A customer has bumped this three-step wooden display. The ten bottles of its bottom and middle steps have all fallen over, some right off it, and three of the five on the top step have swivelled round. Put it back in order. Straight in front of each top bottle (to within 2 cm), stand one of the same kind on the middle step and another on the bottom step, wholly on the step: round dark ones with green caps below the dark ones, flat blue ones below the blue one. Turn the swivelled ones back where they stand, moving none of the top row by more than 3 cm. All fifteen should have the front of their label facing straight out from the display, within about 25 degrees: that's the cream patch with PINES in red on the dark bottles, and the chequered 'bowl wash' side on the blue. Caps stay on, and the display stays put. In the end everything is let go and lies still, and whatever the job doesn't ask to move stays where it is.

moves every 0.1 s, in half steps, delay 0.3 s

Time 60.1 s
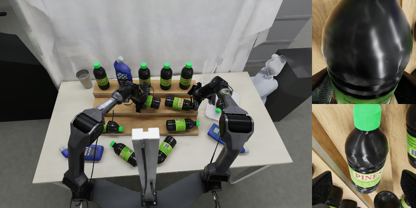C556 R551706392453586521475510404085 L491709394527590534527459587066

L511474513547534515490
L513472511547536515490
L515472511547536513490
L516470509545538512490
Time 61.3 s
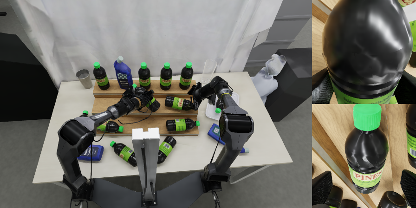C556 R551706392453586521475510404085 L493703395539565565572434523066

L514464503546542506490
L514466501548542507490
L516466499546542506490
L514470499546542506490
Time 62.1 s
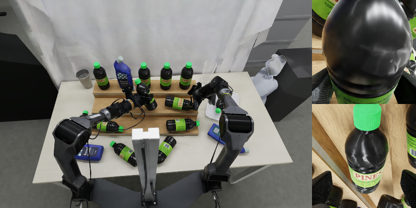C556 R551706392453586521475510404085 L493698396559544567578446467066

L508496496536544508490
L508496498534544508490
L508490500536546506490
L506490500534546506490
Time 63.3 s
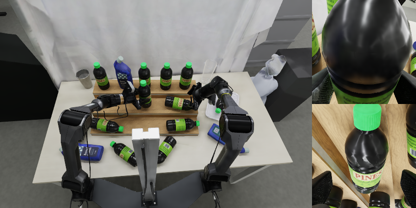C556 R551706392453586521475510404085 L491702399587534536541494409066

L504510496500506494490
L502504496500504494490
L502504496500504494490
L502508498500504494490
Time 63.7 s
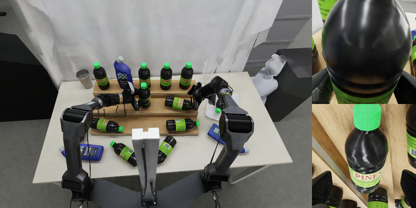C556 R551706392453586521475510404085 L491706399588534533535498406066

L500512498498502496490
L500510498
L500508496
L500508496
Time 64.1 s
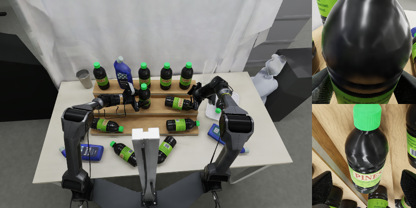C556 R551706392453586521475510404085 L491707399588535532535499406066

L500506498
L500508498
L500508498
L500506498
L502506498
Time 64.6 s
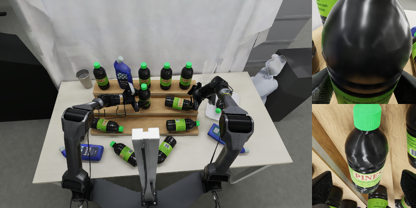C556 R551706392453586521475510404085 L491707399588535532534499406066

L502506496
L502506496
L502506496
L500506496
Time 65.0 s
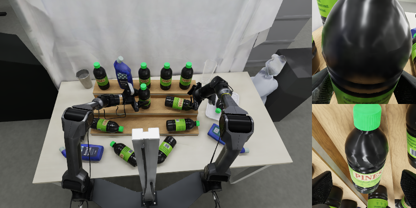C556 R551706392453586521475510404085 L491707399589533532534499406066

L500506498
L500506498
L500506498
L500504498
L500504498
L500504498
L498504498
L498504498
L500504498
L500504498
L500504498
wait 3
L498504500500500502523
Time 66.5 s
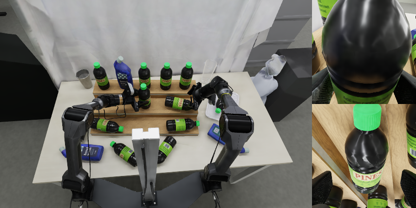C556 R551706392453586521475510404085 L491707400589532532534498406066

L498504500500500502523
L500502500500500500518
hold
hold
hold
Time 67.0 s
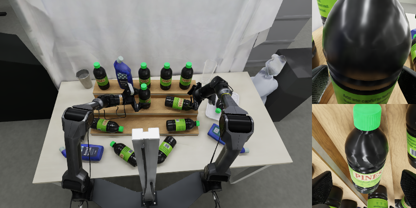C556 R551706392453586521475510404085 L491707399589532532534498406086

hold
L492500496500502502500
L482498491
L469492480
L453482477
L441470485502490502500
L434466492500476504500
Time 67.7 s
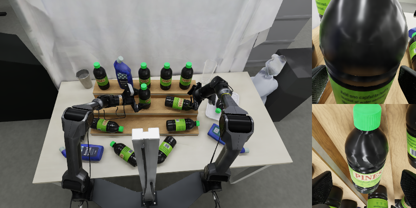C556 R551706392453586521475510404085 L490708398589533531534497406087

L448464491498464506493
L462464492496454508493
L478460493493448510492
L491458489491446510495
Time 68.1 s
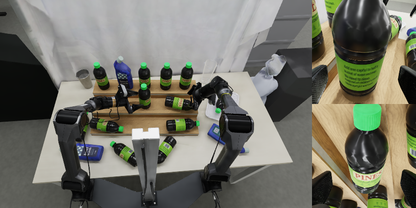C556 R551706392453586521475510404085 L481704395587534536540496408086

L500456492489446509493
L504456494488446507495
L506456498485446509493
L506456500483446509495
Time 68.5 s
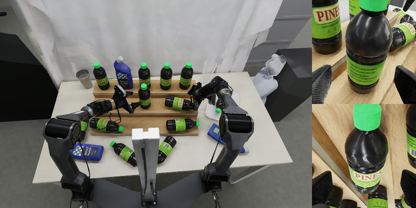C556 R551706392453586521475510404085 L478698393572540556563496422076

L506452502483446509492
L506442506487446509494
L510438505488446507500
L512438501488448507500
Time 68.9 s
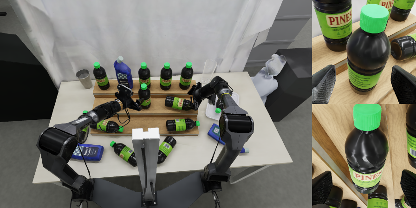C556 R551706392453586521475510404085 L481692391548551571584496446065

L516440497486450507500
L518446495482452507500
L514458495478454507500
L510464495476454507500
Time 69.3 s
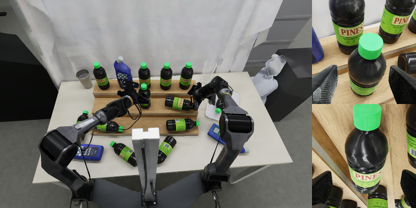C556 R551706392453586521475510404085 L484683392528556578595498468063

L500478496484468505500
L494490496490482505500
L492498498496492504500
L496496500
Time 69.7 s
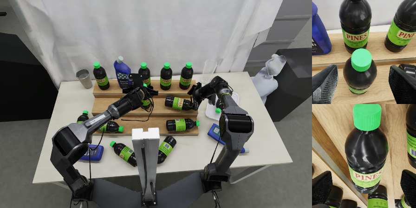C556 R551706392453586521475510404085 L489676392508565576600497492063

L498494500
L498494500
L498494500
hold
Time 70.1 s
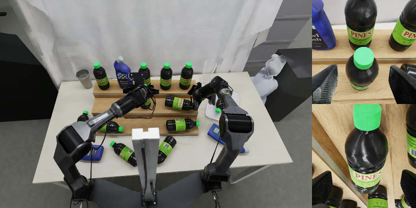C556 R551706392453586521475510404085 L488675391503567574600498498063

hold
hold
hold
hold
